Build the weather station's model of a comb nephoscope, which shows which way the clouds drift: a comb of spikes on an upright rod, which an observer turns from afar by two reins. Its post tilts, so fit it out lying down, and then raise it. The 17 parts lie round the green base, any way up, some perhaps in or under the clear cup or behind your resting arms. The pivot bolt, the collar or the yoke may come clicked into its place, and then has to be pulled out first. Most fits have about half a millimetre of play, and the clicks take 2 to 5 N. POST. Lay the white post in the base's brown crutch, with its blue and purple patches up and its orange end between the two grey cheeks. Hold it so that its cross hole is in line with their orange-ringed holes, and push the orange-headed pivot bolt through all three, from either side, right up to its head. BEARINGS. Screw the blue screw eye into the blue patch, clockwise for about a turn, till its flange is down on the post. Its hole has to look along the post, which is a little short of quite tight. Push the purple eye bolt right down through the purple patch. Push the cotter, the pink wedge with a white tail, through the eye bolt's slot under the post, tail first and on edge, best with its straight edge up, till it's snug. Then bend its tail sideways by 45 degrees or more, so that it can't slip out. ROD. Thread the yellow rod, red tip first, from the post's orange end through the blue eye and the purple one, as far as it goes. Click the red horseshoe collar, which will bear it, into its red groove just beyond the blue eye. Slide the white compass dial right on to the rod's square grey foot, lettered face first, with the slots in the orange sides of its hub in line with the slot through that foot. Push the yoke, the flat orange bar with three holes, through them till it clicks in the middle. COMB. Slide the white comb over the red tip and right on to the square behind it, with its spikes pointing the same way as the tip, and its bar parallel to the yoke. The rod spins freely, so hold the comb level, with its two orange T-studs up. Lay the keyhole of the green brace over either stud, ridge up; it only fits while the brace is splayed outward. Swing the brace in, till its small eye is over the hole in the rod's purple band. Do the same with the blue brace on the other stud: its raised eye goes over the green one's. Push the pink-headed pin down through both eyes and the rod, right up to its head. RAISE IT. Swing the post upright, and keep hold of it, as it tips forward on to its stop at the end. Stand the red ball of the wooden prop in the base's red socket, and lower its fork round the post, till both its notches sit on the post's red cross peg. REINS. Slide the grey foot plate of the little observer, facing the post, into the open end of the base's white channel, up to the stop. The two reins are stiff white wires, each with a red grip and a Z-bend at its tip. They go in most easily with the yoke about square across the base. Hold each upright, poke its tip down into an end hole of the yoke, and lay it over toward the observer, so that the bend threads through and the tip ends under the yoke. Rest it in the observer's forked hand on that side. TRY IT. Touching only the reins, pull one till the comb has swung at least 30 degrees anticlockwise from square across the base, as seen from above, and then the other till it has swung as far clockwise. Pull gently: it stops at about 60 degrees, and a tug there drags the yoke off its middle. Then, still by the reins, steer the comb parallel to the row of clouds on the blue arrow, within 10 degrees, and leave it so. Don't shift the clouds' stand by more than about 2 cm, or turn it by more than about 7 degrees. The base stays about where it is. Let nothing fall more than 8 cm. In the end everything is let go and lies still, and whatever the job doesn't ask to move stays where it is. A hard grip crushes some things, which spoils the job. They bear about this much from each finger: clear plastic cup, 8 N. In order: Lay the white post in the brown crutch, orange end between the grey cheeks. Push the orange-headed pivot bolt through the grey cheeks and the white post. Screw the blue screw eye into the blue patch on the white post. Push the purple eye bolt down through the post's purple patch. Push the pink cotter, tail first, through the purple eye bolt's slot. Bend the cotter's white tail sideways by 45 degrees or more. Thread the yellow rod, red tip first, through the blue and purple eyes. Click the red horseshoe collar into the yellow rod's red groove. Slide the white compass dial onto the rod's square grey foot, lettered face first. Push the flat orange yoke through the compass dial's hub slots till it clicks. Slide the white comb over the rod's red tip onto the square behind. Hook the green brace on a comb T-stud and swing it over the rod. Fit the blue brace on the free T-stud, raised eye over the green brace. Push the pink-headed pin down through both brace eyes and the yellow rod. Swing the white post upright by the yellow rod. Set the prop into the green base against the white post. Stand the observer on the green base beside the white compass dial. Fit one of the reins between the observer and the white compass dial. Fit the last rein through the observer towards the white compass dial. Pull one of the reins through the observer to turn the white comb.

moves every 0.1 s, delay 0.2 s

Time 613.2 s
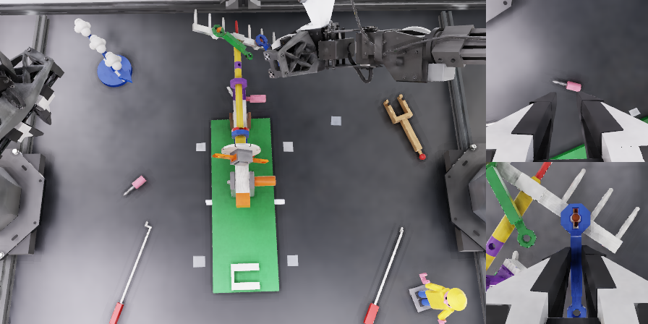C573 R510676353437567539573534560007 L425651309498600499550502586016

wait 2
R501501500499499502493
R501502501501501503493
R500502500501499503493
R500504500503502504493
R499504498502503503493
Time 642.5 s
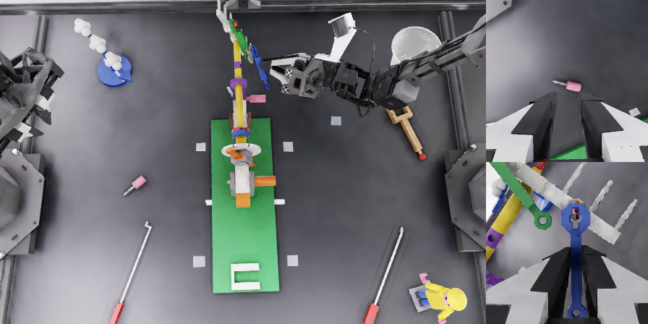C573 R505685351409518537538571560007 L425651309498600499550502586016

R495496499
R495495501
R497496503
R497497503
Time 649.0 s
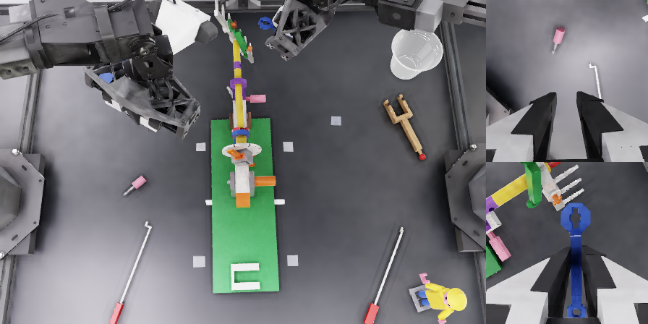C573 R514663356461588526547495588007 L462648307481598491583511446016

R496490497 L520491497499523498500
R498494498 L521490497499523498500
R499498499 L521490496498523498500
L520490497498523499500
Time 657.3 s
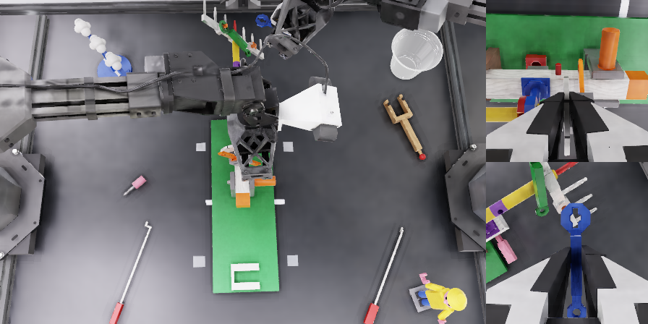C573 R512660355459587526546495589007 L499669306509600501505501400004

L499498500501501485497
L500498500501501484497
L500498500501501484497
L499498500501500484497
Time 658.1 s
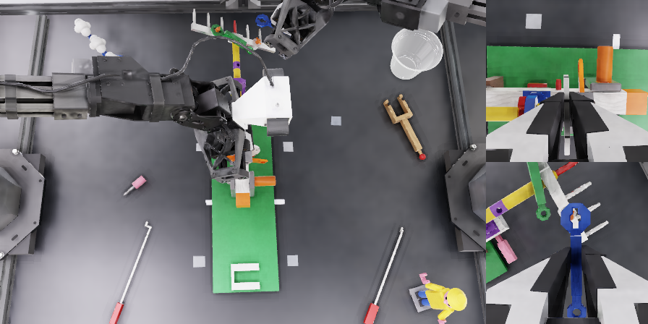C573 R512660355459587526546495589007 L498668306545589503506500400004

L499499500501500484497
L499500500501500485497
L500499500500500490497
L501501500500500495497
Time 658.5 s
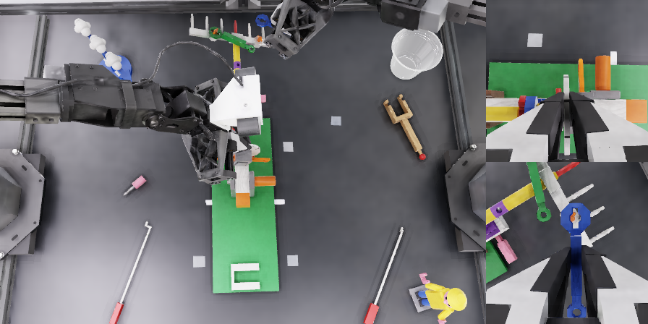C573 R512660355459587526546495589007 L497668306561579504506500400004

hold
hold
hold
hold
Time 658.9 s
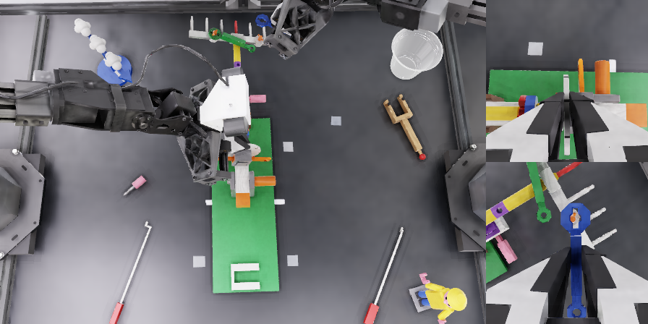C573 R512660355459587526546495589007 L497668306566575504506500400004

hold
hold
hold
L501500500500500500514
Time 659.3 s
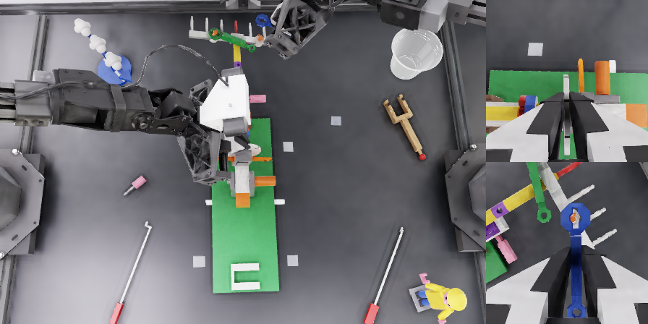C573 R512660355459587526546495589007 L497668306566575504506500400004

hold
hold
L501499500500500500492
L500499500500500500491
hold
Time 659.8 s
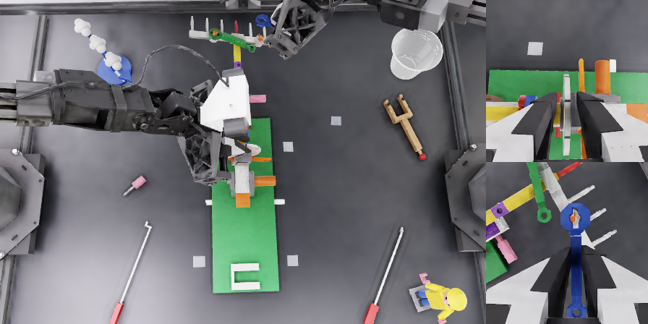C573 R512660355459587526546495589007 L497669306566575504506500400014

hold
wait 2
L501498500500500500508
L501499500500500500508
L502498500500500499505
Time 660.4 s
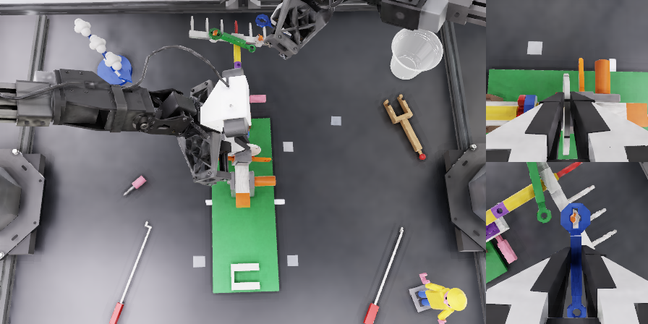C573 R512660355459587526546495589007 L497669306565576504506500400006

L502498500
L501498501
hold
L500494500
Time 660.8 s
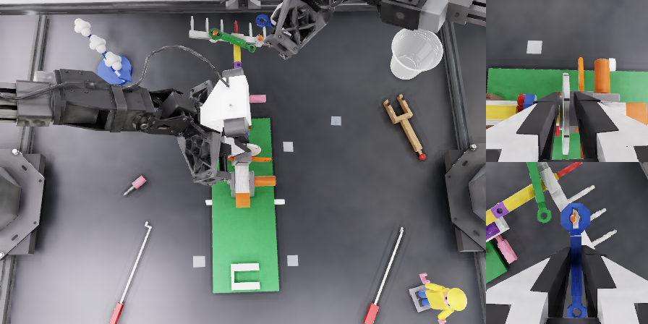C573 R512660355459587526546495589007 L497669306565576503506499400012

L499489500
L498483500
L499477500
L499482500
L499490500
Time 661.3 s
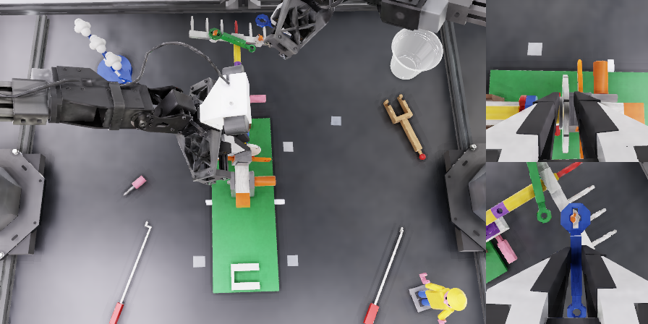C573 R512660355459587526546495589007 L497666306565576503505500400012

L499494500
L499495500
L500495500
L500495500
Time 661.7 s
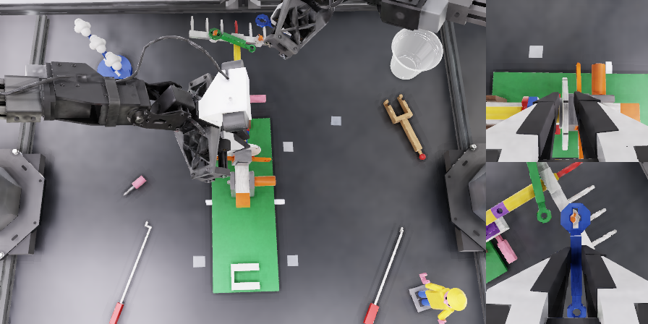C573 R512660355459587526546495589007 L497663306565576503505500400012

L500497500
L499498500
hold
hold
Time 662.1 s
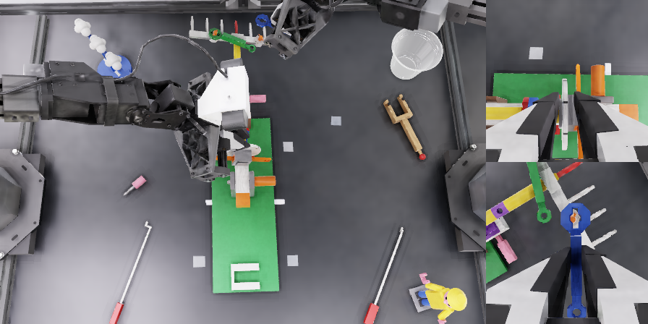C573 R512660355459587526546495589007 L497662306566575503505500400012

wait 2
L497493509503497494506
L495485517507494488506
L491484523509491484500
L488488525510491484500
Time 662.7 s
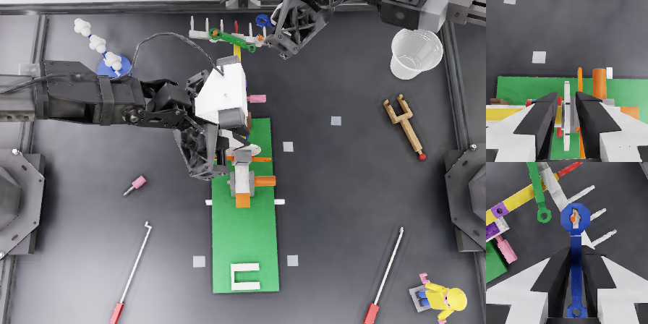C573 R512660355459587526546495589007 L497660308569572506507501400016

L483499515508496483500
L482508509507498486500
L484511501503502489500
L483515490498507492500
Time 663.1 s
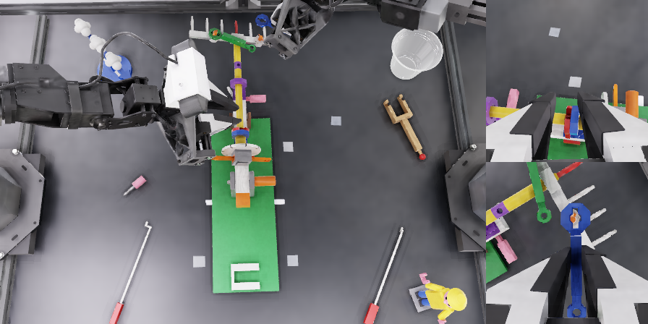C573 R512660355459587526546495589007 L493656314581554520518509402017

L482517481497511493500
L483518477499513495500
L486516480499510496500
L494515487499506498500
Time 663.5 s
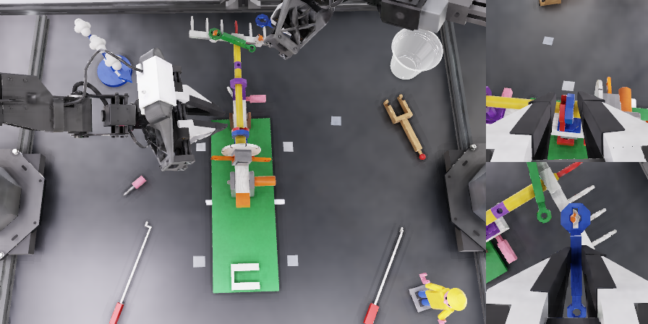C573 R512660355459587526546495589007 L488658312589544515515503401017

L501514492498503500500
L504517495498502502500
L505518495499502502500
L506515495
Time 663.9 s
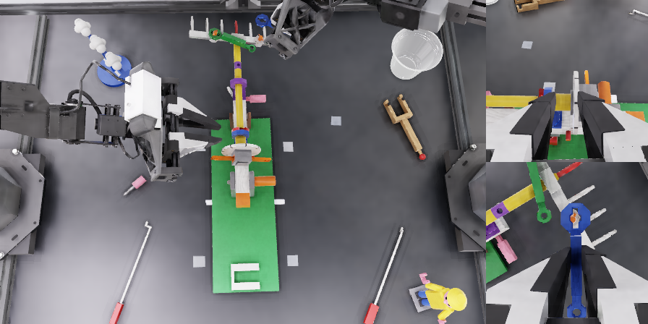C573 R512660355459587526546495589007 L487660308591540508508502400017

L507512495499502501500
L507512494499503501500
L506511493499503501500
L504510494
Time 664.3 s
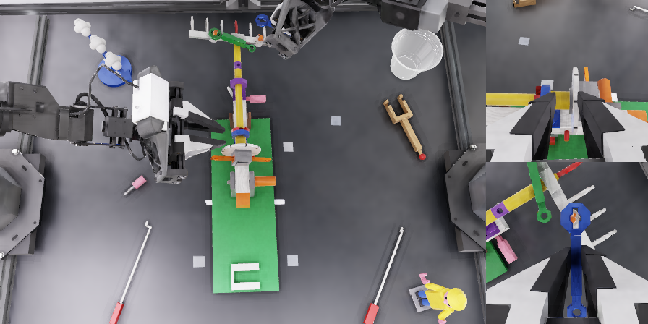C573 R512660355459587526546495589007 L488663308591540507507501400017

L502508495
L501507495
L501508495
L501508495
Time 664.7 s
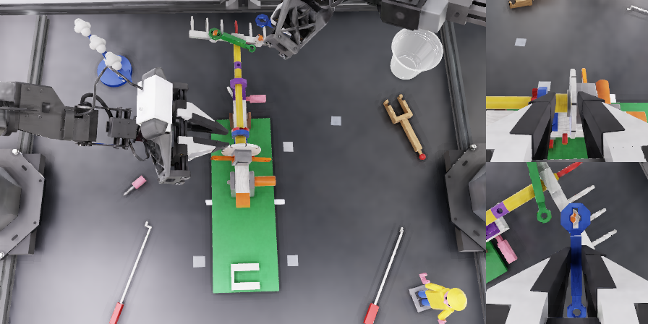C573 R512660355459587526546495589007 L489664308591540506506501400017

L501506495
L501503497
hold
hold
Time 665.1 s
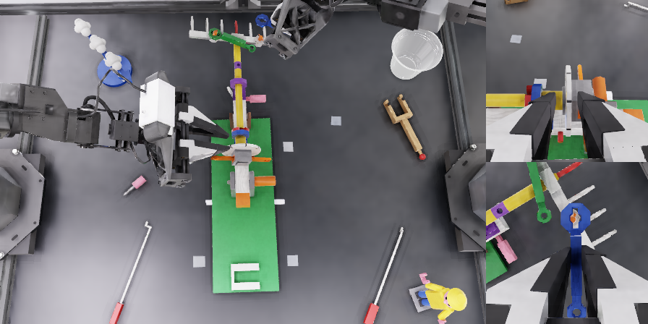C573 R512660355459587526546495589007 L490665306591541505505500400017

hold
L505503500
L510505500
L510504500501501501500
L509502500
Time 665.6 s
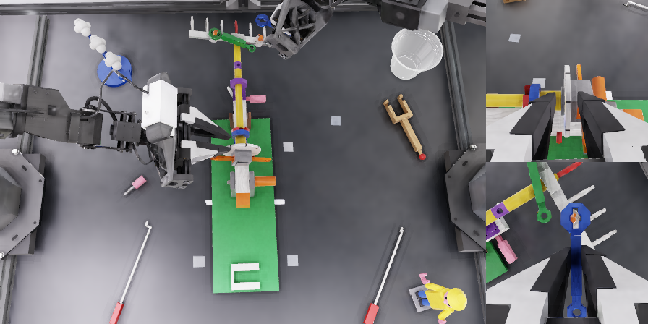C573 R512660355459587526546495589007 L491666306591541505505500400017

L507503500
L507504499
L507503500
L507503500
